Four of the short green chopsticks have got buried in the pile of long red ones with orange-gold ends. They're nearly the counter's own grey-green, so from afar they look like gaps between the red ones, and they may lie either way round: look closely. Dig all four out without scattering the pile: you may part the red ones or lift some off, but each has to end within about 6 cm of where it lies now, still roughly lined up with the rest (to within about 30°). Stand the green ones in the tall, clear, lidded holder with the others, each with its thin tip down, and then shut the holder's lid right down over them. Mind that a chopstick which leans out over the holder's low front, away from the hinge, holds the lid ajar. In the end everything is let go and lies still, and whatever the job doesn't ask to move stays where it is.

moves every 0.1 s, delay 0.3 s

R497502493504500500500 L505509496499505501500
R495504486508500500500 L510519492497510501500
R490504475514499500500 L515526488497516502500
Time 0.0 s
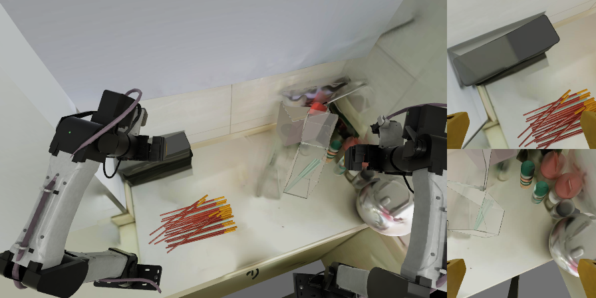C555 R598650339504587549600500492094 L444649349505587550600498494094

R487501469518499501500 L520527485498521502500
R489500475514499502500 L516518487499518501500
R489503476513498502500 L516519486499518502500
R488507477515498502500 L518523486499520502500
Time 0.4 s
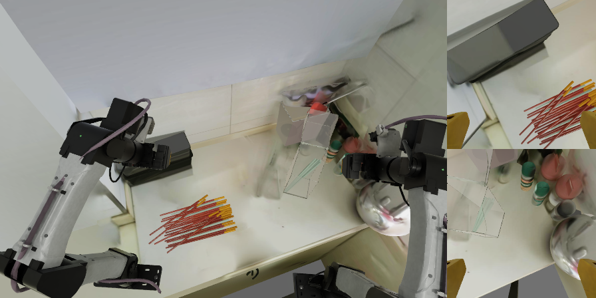C555 R596653335505582557600499492094 L447657347507589544599500485094

R489507480511498502500 L515519488499517501500
R488502478513498502500 L516520488498518501500
R488503477516498502500 L519523487498520501500
R490506481512498502500 L516519488499517501500
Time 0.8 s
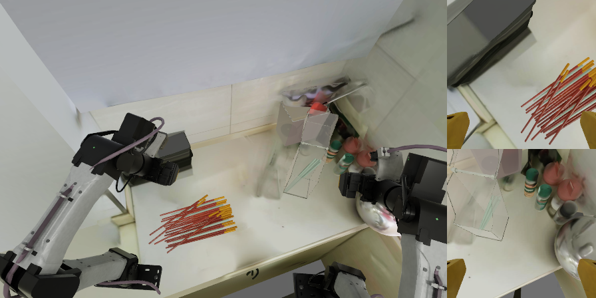C555 R593654326506571570600499493094 L452666342512592538594501467094

R490502485510497502500 L516521487498518501500
R491502490508496501500 L517522487499519501500
R492502492507496501500 L515519488499517500500
R493499496505496500500 L514517489499516500500
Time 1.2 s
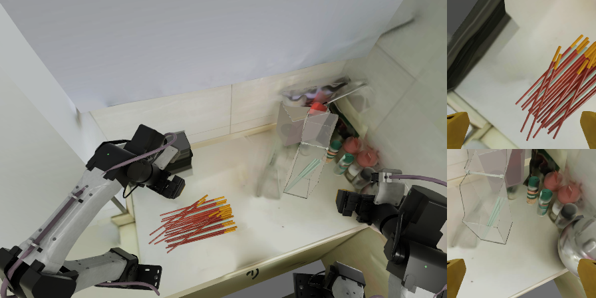C555 R590655318506560580600501492094 L457675338516594531587501451094

R494498500503496500500 L514513491500514500500
R495499501502497500500 L513513491499514500500
R496499501502498500500 L511511493499512500500
R497499500 L509509495500509499500
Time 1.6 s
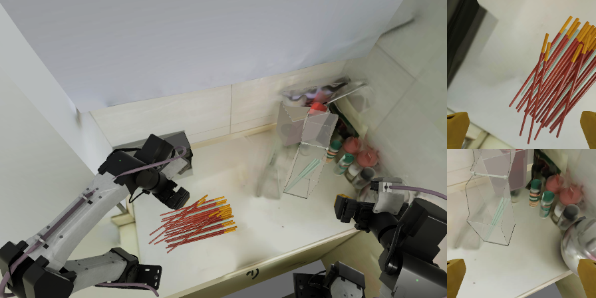C555 R589656316505556583600502493094 L461683334519595525578501437094

R498499500 L508509496500508500500
L507508496499507500500
L507507497499506500500
L507507497499506499500
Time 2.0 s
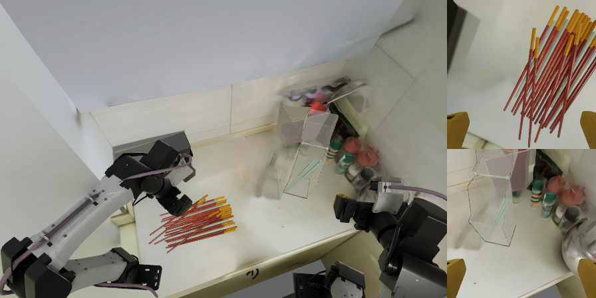C555 R588656316504555583600502494094 L464687332521595521571500429094

L507507497499506499500
L507506497499506500500
L506504498500505500500
L504502499500503499500
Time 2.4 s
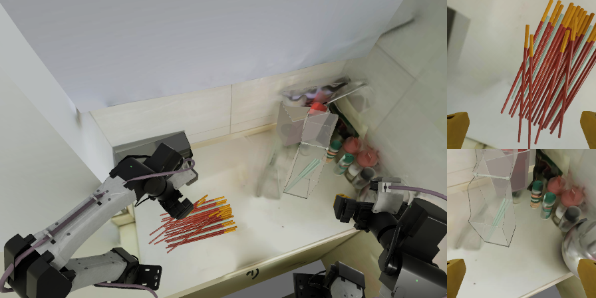C555 R588656316504555583600501494094 L465690331521596519567500426094

L503501500
L503500500
L503499501
L502499501
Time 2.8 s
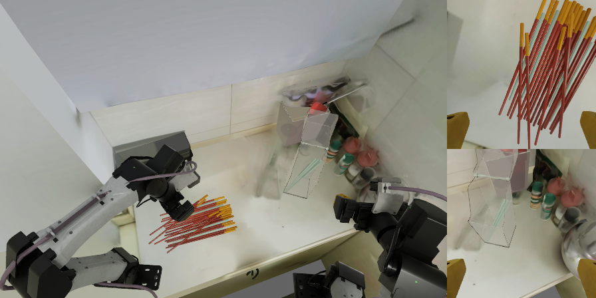C555 R588656316505554584600501494094 L466691330521596517564500423094

L502500501
L502499501
L502499501
L503500500
L503499500
L502499501
L502499501
L504509503501501501486
L505518505500501502486
L506531507499500505467
L505535508499500507473
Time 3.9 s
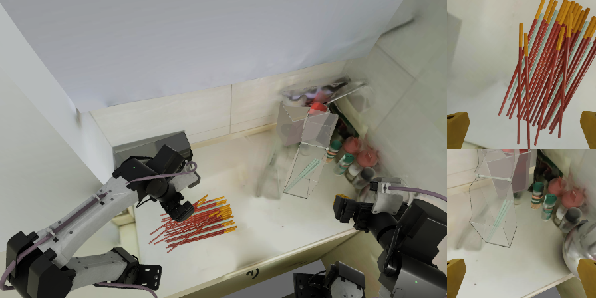C555 R588656316504554584600502494094 L467691330522596518564499423091

L503532507499499507487
L500527505498498506486
L499522504498497506486
L499520503498498505494
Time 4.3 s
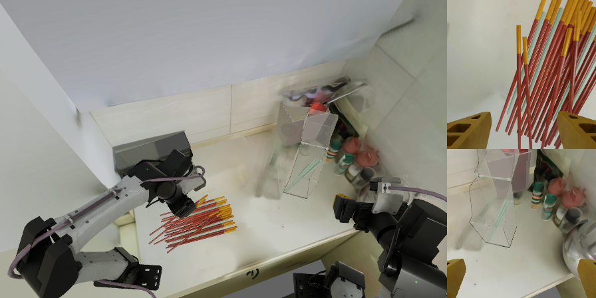C555 R588656316504554584600502494094 L470701332519597516562501421055

L499517503499498504500
L499513502499498504500
L499508502500498503500
L499507502500498503500
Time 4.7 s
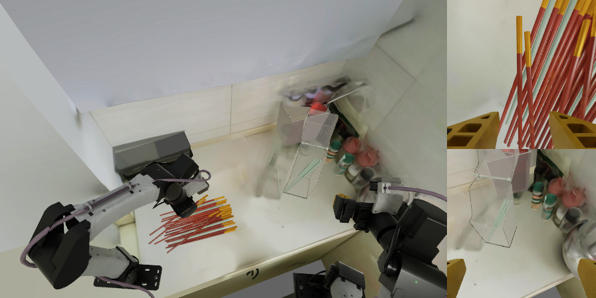C555 R588656316504554584600502494094 L470709332514598513562502421041

L499507502499498502500
L499509501498498503500
L499510500498498503500
L499508501498498503500
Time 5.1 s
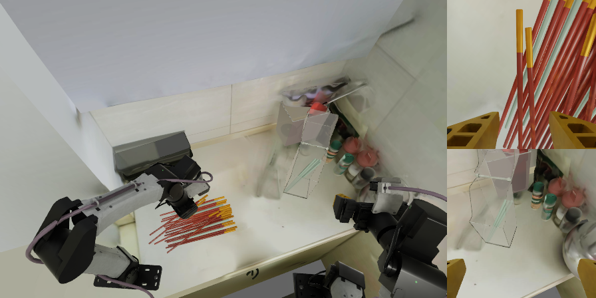C555 R588656316504554584600502494094 L469712332511599511562502421041

L499505502
L499502502
L500500503
L500499503
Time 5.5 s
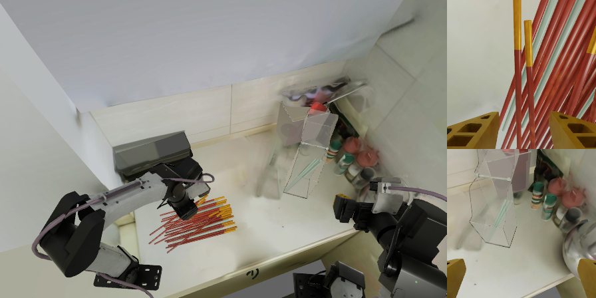C555 R588656316504554584600502494094 L469715332508599507562501422041

L500499503
L500500503
L500499503
L500499503
L500499503
L500500503
L500499503
L500499503
L501499503
L499506500499499502495
L498513498496499504495
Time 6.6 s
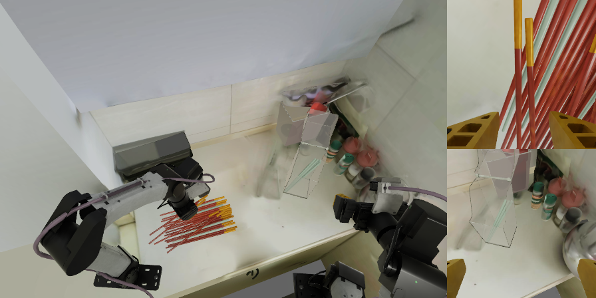C555 R588656316504554584600502494094 L469715332507599507562501422041

L496518497494499505500
L496518496494499505500
L498512498497500504500
L498509499497499503500
L498509499498499503500
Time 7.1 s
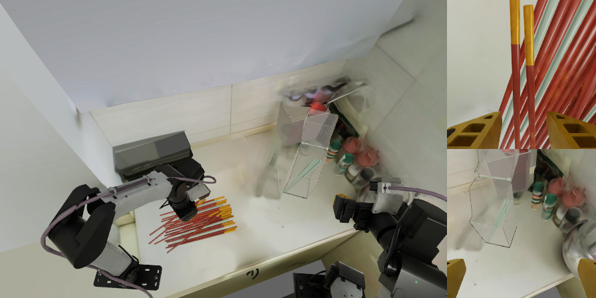C555 R588656316504554584600502494094 L468720330503600502562500422037

L498508499498499503500
L498508499498499502500
L498509498497499503500
L497509498497499503500
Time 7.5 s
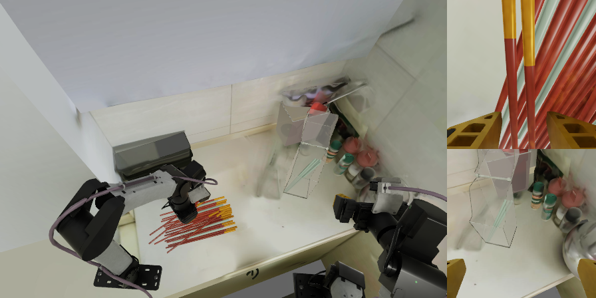C555 R588656316504554584600502494094 L467723329499600498562499422037

L498509498497499503500
L498509498497499503500
L498507499498499502500
L499505499499499501500
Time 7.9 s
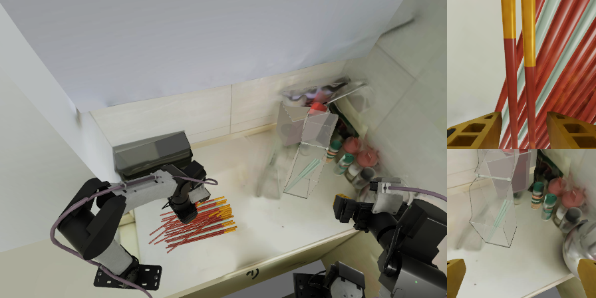C555 R588656316504554584600502494094 L467723329499600497562499422037

L498506499499499501464
L498506499499499501464
L499506497498500501489
L498506497498500501490
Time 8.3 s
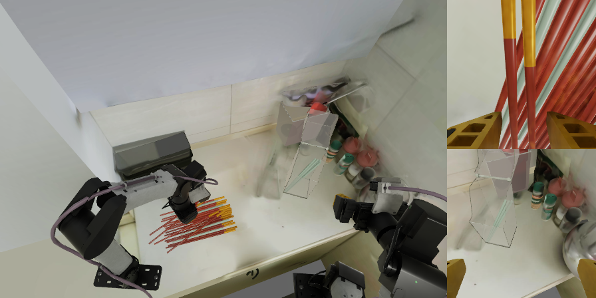C555 R588656316504554584600502494094 L467723330498600498562499422024

L498506498498499501490
L498506498498499501490
L499506497
L499506497
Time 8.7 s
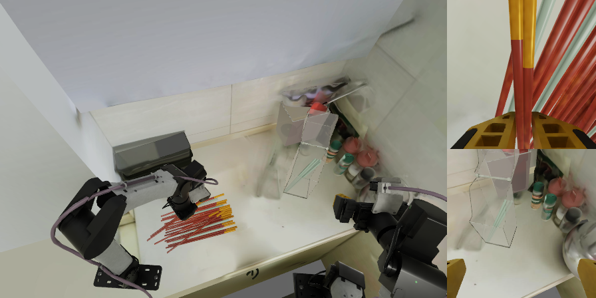C555 R588656316504554584600502494094 L467723330498600498562499422011

L499506498
L498506498
L498506498
L499506497
L499506497
L499506498
L498506498
L498506498
L499506497
L499506497
L499506498
L500498500501499499490
L502491503504499497490
L504485504506501495490
L505479505508502494490
L507481502508509495491
L507486496506516496491
L506492491504522499491
L505494489504525499491
L504497489502525500491
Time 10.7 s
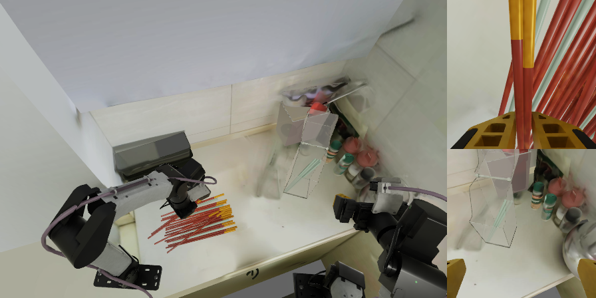C555 R588656316504554584600502494094 L468719330503600504560501420011

L503500489501524501491
L501504492499517502491
L499507494498511503491
L498508496498506503491
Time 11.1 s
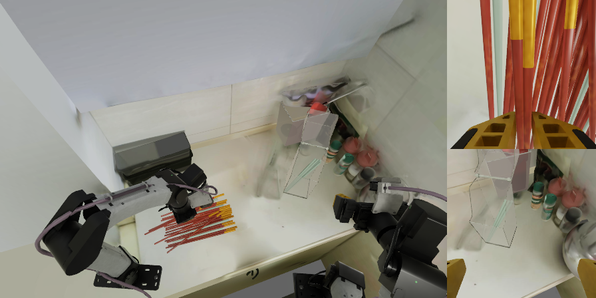C555 R588656316504554584600502494094 L469718327504600504541502409011

L498509495497504503491
L497509496497503503491
L498509497497502503491
L497508497497502503491
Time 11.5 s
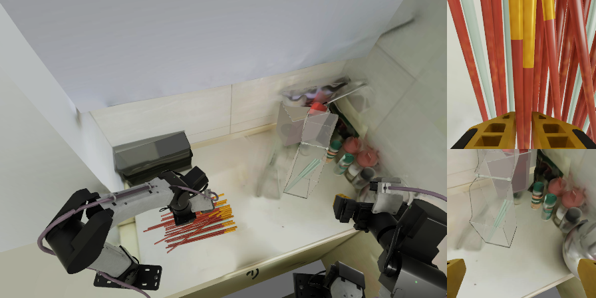C555 R588656316504554584600502494094 L469720325502600502531501405011

L498507497497502502491
L499505498
L499503499
L499502499499502501514
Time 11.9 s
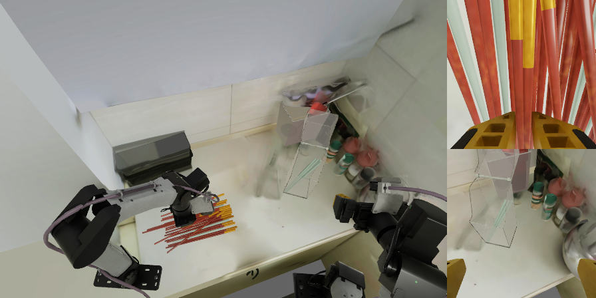C555 R588656316504554584600502494094 L469723324499600499530499405011

L499502499499501501507
L499502499
hold
L499502499
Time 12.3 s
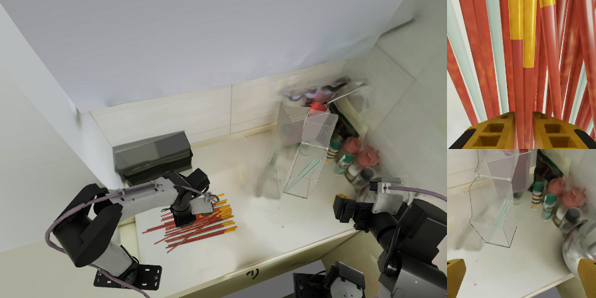C555 R588656316504554584600502494094 L469723324498600498530499405016

L499502499
hold
hold
hold
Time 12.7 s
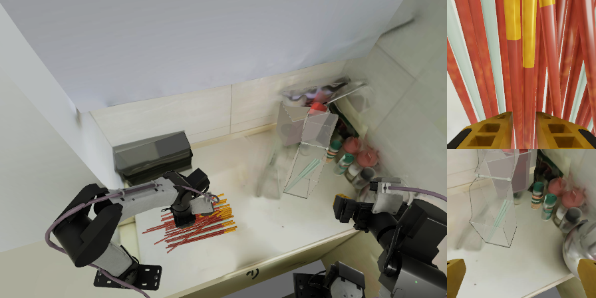C555 R588656316504554584600502494094 L469723324498600498530499405018

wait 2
L502493502503501498500
L504486505506501495500
L515474510506501495500
L526463514506501495500
L538465525507499493508
L543474534508497491508
L540484532505495492500
L529488522504496494500
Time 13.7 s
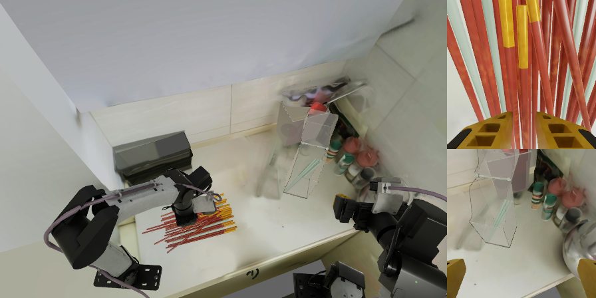C555 R588656316504554584600502494094 L472718325500600500527500404019

L532486524505496492509
L537485528506496490509
L543484533506496489500
L533485524504496491500
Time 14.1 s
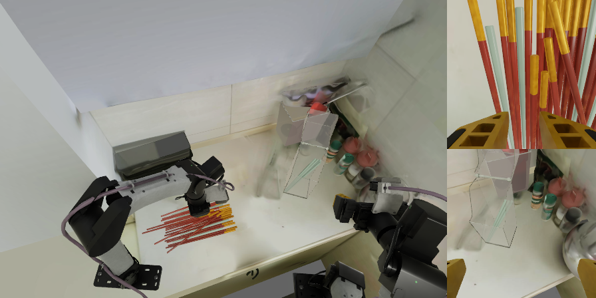C555 R588656316504554584600502494094 L482715332503600503528502404027

L531487521503496492507
L530489521503497492507
L530490521503497492500
L527490518503497493500
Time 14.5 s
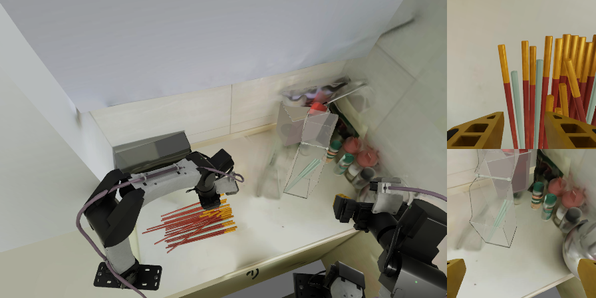C555 R588656316504554584600502494094 L491715340508600506530504405035

L525488516503497493500
L521488513503497493500
L516491510502497494500
L513493508501498495500
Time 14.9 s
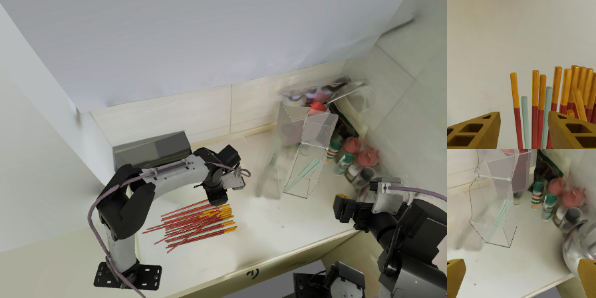C555 R588656316504554584600502494094 L497715344510599507531504405039

L512496507501498496500
L512496507501498496500
L512496507501498496500
L512494507501498496500
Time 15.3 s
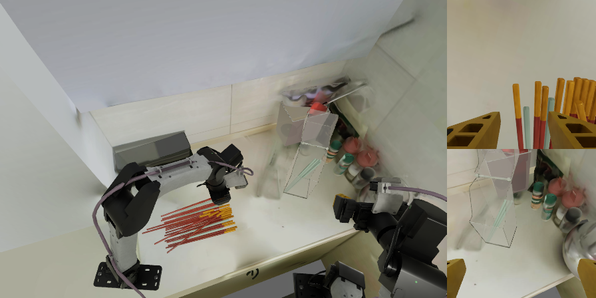C555 R588656316504554584600502494094 L499717345510599507532503405039

L512491507502498495500
L512488507503498495500
L512488507503498495500
L512488507503498495500
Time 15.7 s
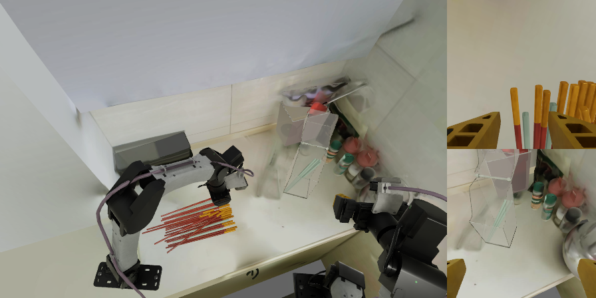C555 R588656316504554584600502494094 L499720345508600505532502405039

L512487507503498495500
L511487507503498495500
L511488508503498495500
L511488508503498495500
L511488507503498495500
L511488508503498495500
L511488507503498495500
L511488508503498495500
L511488508503498495500
L511492507502497495461
L510496506502496495461
L509499505501495496487
L507502502500495497500
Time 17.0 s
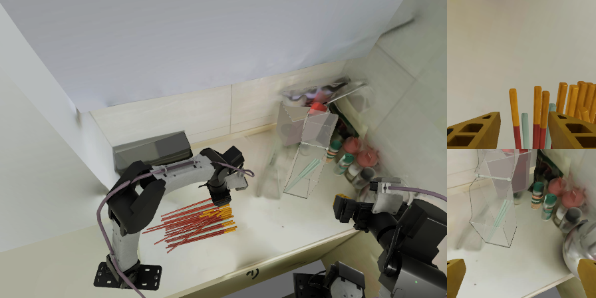C555 R588656316504554584600502494094 L499720345508600505532502405027

L505505500499496499500
L504505500499497499500
L503507499498498500500
L503508499498498500500
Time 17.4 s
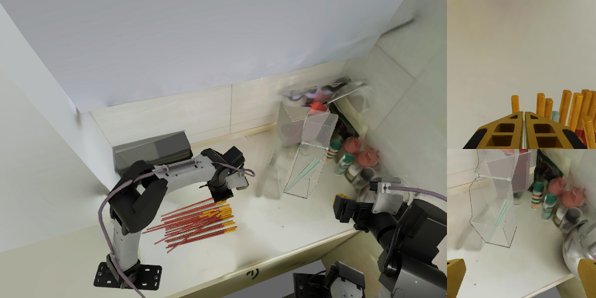C555 R588656316504554584600502494094 L500721346508600505534502406000

L503504500
L503504500
L503507499499498500500
L502508499
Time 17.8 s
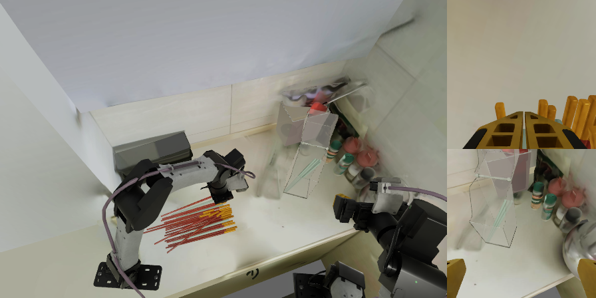C555 R588656316504554584600502494094 L499724345506600503534501406000

L502509499498498500500
L502511498498498501500
L503507499498498500500
L504503500499498499500
L504504500499498499514
L504504500499498499514
L504504499499498499510
L504504498498498499500
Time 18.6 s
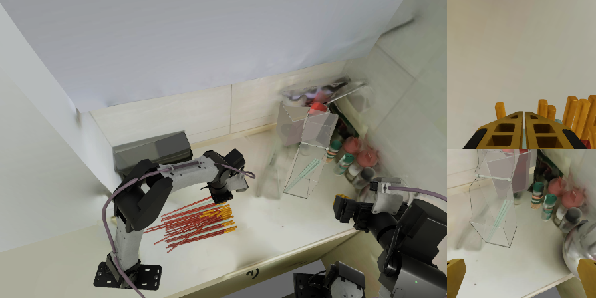C555 R588656316504554584600502494094 L499724345506600503534501406002

L504504498498498499500
L504504498498498499500
L504504498498498499500
L504504498498498499500
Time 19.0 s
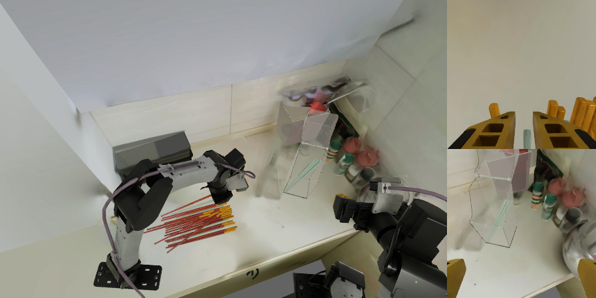C555 R588656316504554584600502494094 L499724346506600504535502406014

L504504498
L504504498
L504504498
L504504498
L504504498
L504504498
L504504498
L504504498
L504504498
L504504498
L504504498
L501500497
L498496497
L493496496497499501500
L489497494496499502500
L486497493495500504500
L487498494495500503500
L489498497496500502500
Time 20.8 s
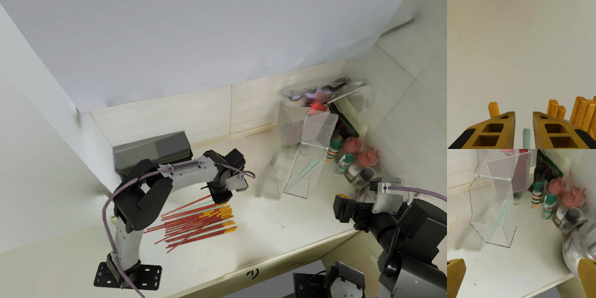C555 R588656316504554584600502494094 L499724345505600503535501406014

L491501499497500502500
L493504499497500502500
L493506499497500502500
L493507499497500502500
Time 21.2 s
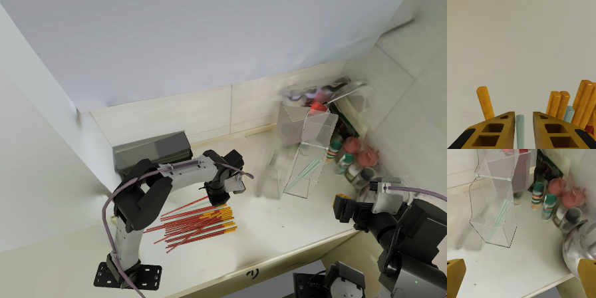C555 R588656316504554584600502494094 L496725343501600499535499406014

L493507499497500502500
L493506499497499502500
L493505499498499502500
L494504500
L493504500498499502487
L494504500498499502487
L495504498
L495504499
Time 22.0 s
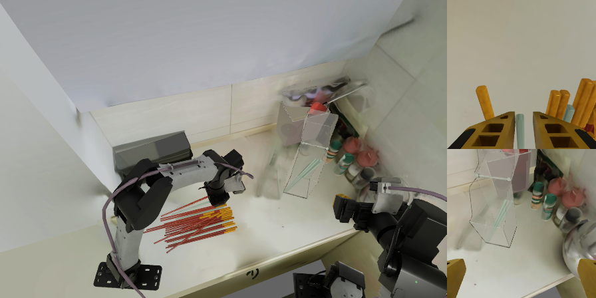C555 R588656316504554584600502494094 L495725343500600499535499406010

L495504499
L495504499
L495504498
L495504499
L495504499
L495504498
L495504498
L495504499
L495504499
L495504499
L495503499
L495504498
L495504499
L495504499
L497493501500500498496
L499482503503500496496
L501470505506500494496
L503458507509500491496
L518443511512498485496
L531434513514497480496
